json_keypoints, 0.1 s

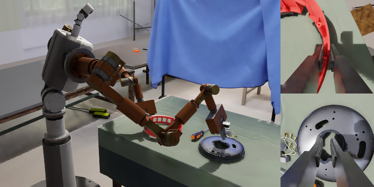R 788 -496 85, 35 -21 -91, -77 -62 -16, 12. L 495 -169 47, 3 -47 -88, -100 -8 1, 8. Base. Head -17 48. Camera -223 -1735 884, 37 86 -34, 92 -40 0
{"right": {"points": [745.1, -471.0, 194.8, 799.8, -486.1, 87.9, 775.4, -505.7, 82.9]}, "left": {"points": [491.1, -112.4, 153.1, 481.1, -170.4, 47.6, 508.9, -168.0, 47.4]}, "base": [0.0, 0.0, 0.000], "head": [-0.289, 0.835]}

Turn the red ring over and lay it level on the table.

{"right": {"points": [745.8, -470.7, 192.4, 799.8, -486.4, 85.3, 776.9, -504.8, 80.6]}, "left": {"points": [490.0, -113.0, 149.2, 484.2, -170.7, 43.7, 504.1, -169.2, 43.6]}, "head": [-0.286, 0.834]}
